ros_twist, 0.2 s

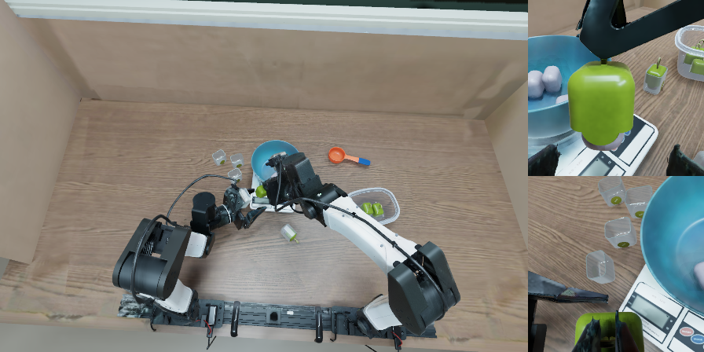R 340 45 175, 41 61 -67, 52 -77 -38, 10. L 316 75 115, 54 -80 -24, -82 -57 3, 63. Camera -18 32 928, 46 3 -89, 5 -100 0

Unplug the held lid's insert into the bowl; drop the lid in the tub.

right_twist: {linear: {x: 0.000, y: 0.000, z: 0.000}, angular: {x: 0.00, y: 0.00, z: 0.00}}
right_gripper: {position: 0.000}
left_twist: {linear: {x: 0.002, y: -0.001, z: 0.004}, angular: {x: 0.00, y: 0.00, z: -0.02}}
left_gripper: {position: 0.061}
